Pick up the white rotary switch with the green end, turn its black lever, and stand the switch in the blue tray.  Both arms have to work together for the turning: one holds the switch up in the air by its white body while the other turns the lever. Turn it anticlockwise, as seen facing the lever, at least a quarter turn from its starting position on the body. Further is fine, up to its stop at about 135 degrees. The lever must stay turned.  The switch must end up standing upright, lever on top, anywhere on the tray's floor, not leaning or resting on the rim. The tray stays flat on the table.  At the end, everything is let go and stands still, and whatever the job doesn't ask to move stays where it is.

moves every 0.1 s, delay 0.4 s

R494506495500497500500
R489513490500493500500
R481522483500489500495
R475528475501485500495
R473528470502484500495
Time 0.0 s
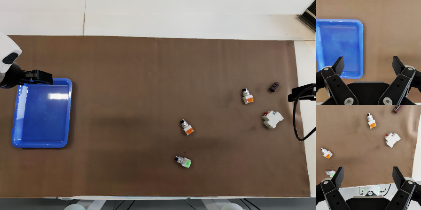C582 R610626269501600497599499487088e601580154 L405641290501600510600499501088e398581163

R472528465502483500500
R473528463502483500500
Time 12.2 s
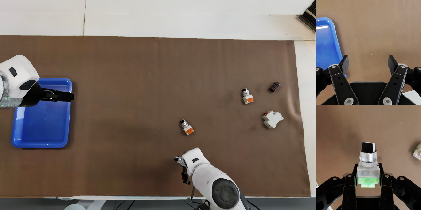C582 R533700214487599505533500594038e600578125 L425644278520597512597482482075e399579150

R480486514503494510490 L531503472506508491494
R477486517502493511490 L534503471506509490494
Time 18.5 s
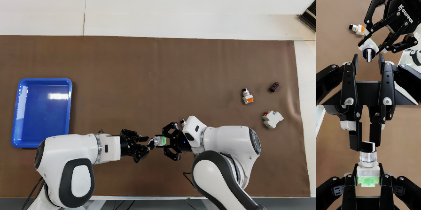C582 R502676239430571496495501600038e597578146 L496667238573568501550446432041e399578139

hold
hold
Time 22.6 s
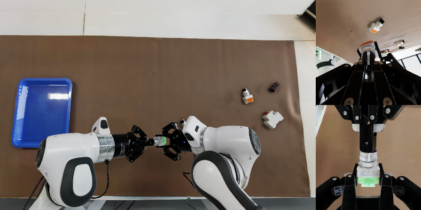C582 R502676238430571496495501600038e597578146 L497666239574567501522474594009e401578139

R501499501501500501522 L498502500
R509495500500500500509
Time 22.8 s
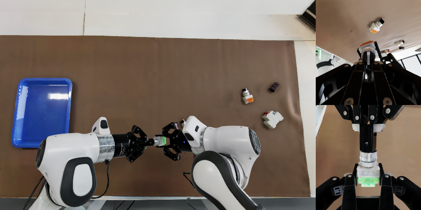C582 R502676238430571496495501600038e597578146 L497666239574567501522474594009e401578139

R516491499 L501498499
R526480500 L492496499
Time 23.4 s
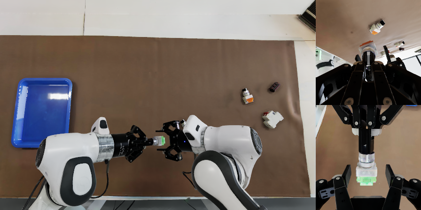C582 R502673240429570497495500600066e597578145 L496667239574568501521475594009e401578139

R523492494498501497500 L449491495501501508491
R519499493498501497500 L445493496500500510491
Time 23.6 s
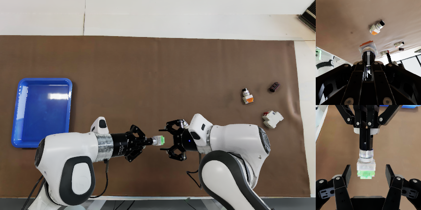C582 R506669240428570497495499600066e600578143 L495667239574568501521475595009e401578139

R515504493498501496500 L445496497500500511491
R513507493498500496500 L446499499500500512491
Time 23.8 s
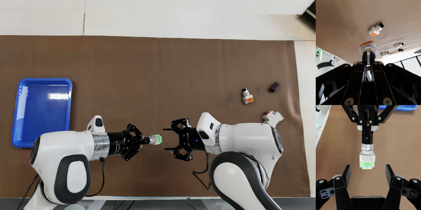C582 R509664241427569497495498600066e602577141 L491667240573569501522476595009e401578138

R511508493498500496500 L460499498500500509491
R511507494498500496500 L461500499500500509491
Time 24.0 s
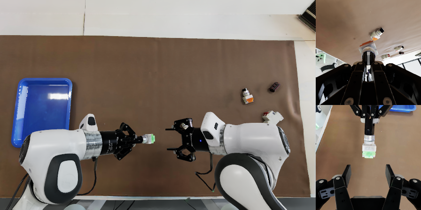C582 R511662241427568498495498600066e604577139 L484666241570572501523476594009e400578136

R511507494498500496500 L458501499500500510491
R509505495499501497500 L452502501500500511491
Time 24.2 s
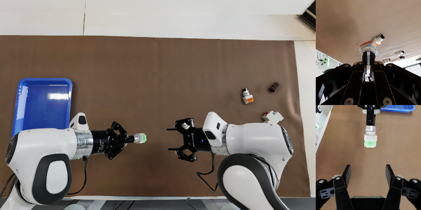C582 R512661241427568498495498600066e604577139 L476666242566575501525478594009e399578134

R506502496 L461499500500500508491
R503500497 L460498501500500508491
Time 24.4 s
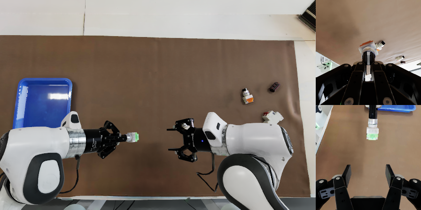C582 R512662241427569497495499600066e604577139 L470667243562579501526479594009e399578133

R501499499 L458498502500500510491
L453499503500500511491
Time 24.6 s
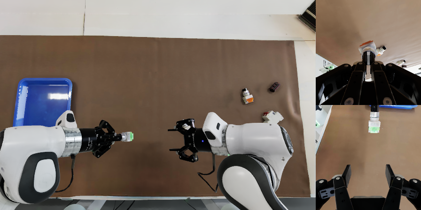C582 R513663240429570497495500600066e605577138 L464668244558582501527480594009e399578133

L463496502500500509491
R499501502 L462496503500500509491
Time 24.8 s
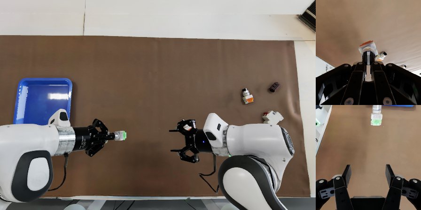C582 R514663239430571496495500600066e605577138 L458669245554584501528481594009e399578132

R499502502 L460497503500500510491
R499502502 L454498505500500511491
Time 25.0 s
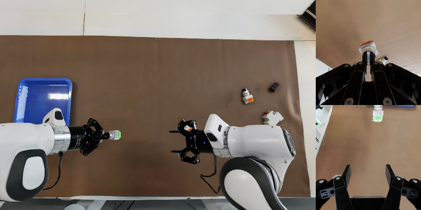C582 R515663239429571496495500600066e606578137 L452670245550587501529483594009e399578132

R499501502 L463497504500500508491
R499501502 L461497504500500509491
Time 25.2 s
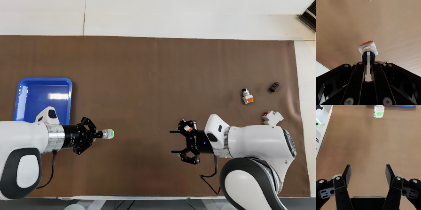C582 R515663239429571496495500600066e606578137 L446671246546589501529484594009e399578132

R499501501 L459499505499501510491
L454500506499501511491
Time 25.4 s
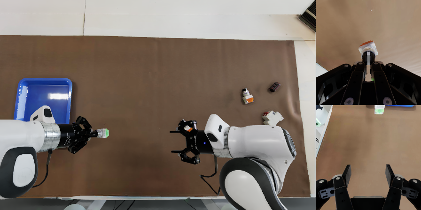C582 R515663239429571497495500600066e606578137 L440672247541591501530486594009e399578132

L463499506499500509491
L462500508499500509491
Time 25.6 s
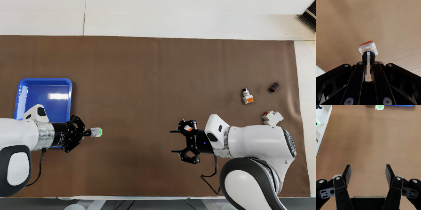C582 R515663239429571497496500600066e606578137 L434672248537593501530487594009e399578132

L460502509499500510491
L454503510499501511491
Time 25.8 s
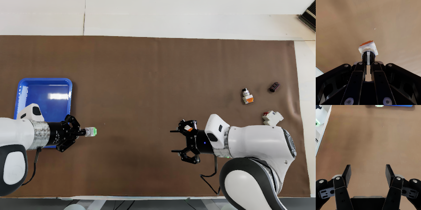C582 R515663239430571497496500600066e606578137 L428673249532595501531488594009e399578132

L463503509499501509491
L462503510499501509491
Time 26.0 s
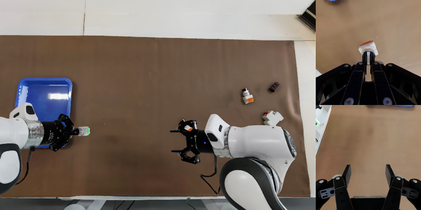C582 R515663239430571497496500600066e606578137 L422673249528596501531490594009e399578133

L459503511499501510491
L453504512499501511491
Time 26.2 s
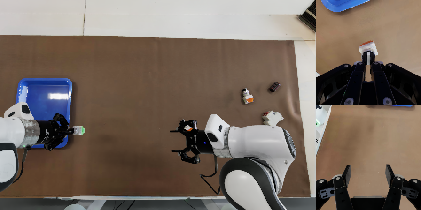C582 R515663239430571497496500600066e606578137 L417673250523597501532491594009e399578133

L462502511499500509491
L461503512499500508491
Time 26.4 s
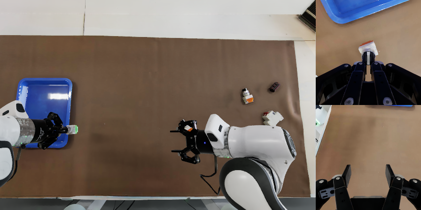C582 R515663239430571497496500600066e606578137 L411674251519598501532493594009e399578134

L459504512499501508491
L453504513499501509491
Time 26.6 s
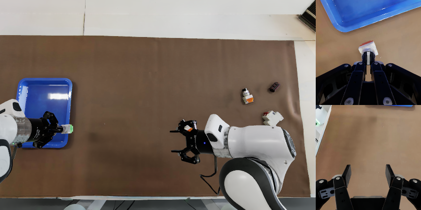C582 R515663239430571497496500600066e606578137 L405675252514599501533495594009e399578135

L462504512500501508491
L462509513500502505491
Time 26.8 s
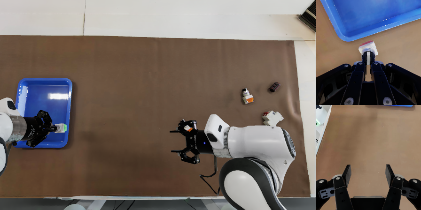C582 R515663239430571497496500600066e606578137 L399675253509600500532497595009e399578137

L461515514501502503491
L456520515501503502491
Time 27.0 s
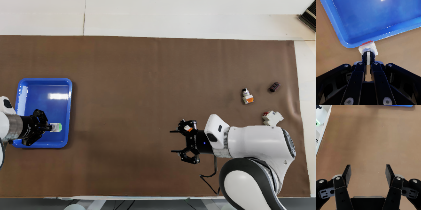C582 R515663239430571497496500600066e606578137 L393676254506600500532498595009e399578138

L464517513501503501491
L472523512501503501491
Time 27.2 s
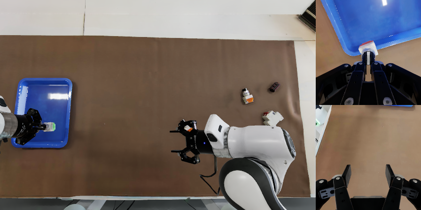C582 R515663239430571497496500600066e606578137 L388677255502600499531500595009e398578140

L481526511501503502491
L486528510501503502491
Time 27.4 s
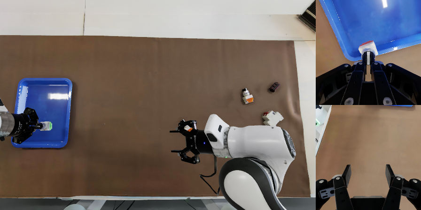C582 R515663239430571497496500600066e606578137 L383679256501600499531500595009e397578142

L488528507501503502491
L488525505501503502491
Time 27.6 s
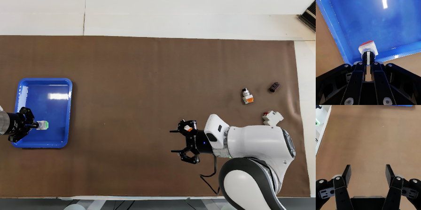C582 R515663239430571497496500600066e606578137 L377682256502600499531500595009e396578145

L489517503501503502491
L491513502501503502491
